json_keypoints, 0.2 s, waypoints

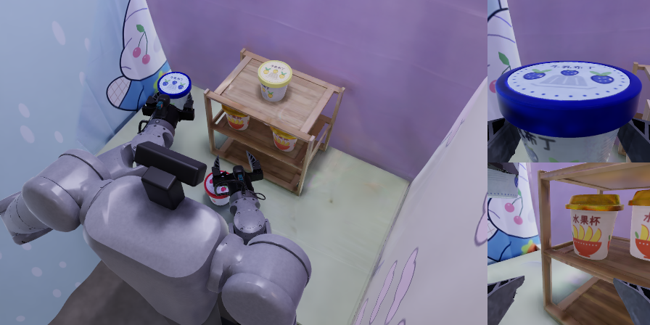R 392 68 175, 81 58 -10, 58 -82 0, 81. L 446 274 285, 94 31 -16, 31 -95 0, 74. Camera -184 -242 1107, 51 24 -83, 43 -90 0
{"right": {"points": [294.8, -0.7, 186.4, 362.9, 109.7, 174.6, 421.4, 27.1, 174.6]}, "left": {"points": [333.8, 237.0, 303.9, 461.1, 229.4, 285.1, 431.6, 318.9, 285.5]}}

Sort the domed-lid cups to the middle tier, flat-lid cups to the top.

{"right": {"points": [263.0, -11.0, 169.5, 327.5, 101.7, 155.8, 389.1, 19.6, 155.4]}, "left": {"points": [330.3, 221.9, 337.3, 457.2, 214.2, 321.1, 430.5, 300.2, 320.9]}}
